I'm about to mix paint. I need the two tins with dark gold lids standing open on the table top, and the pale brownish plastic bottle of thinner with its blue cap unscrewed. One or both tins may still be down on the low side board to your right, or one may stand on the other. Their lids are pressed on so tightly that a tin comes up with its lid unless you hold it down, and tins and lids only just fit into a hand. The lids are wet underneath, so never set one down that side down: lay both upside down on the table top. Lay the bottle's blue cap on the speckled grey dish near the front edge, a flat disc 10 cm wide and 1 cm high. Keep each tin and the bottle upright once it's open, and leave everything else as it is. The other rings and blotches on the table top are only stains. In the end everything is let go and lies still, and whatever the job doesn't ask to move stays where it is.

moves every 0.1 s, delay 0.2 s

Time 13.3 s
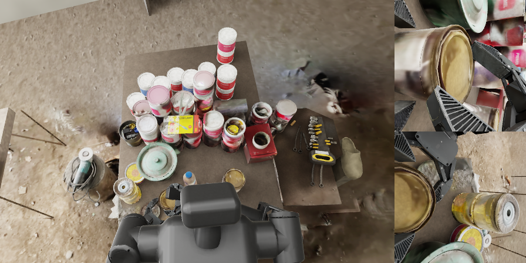C565 R459830315432572508511499599101e577777277 L465846317557533575580499440104e426763218

L500499501
R500495499 L500499501
R500490499 L499500501
R499485499 L498500501
R497482499 L497502501
R497481499 L497502501
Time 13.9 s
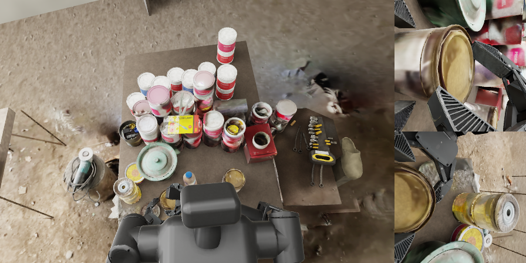C565 R459828315432573508511499599101e577777278 L466845317558532575579499439104e426762218

R499486500
R499487503
R500490503
R501492503
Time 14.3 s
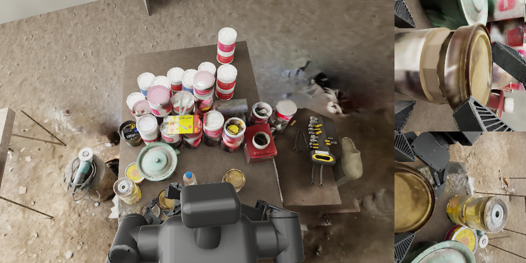C565 R458822314431572507510499599101e576777279 L465846317557533575580499440104e426762218

R501493503
R500493503
R500494503
R500494503
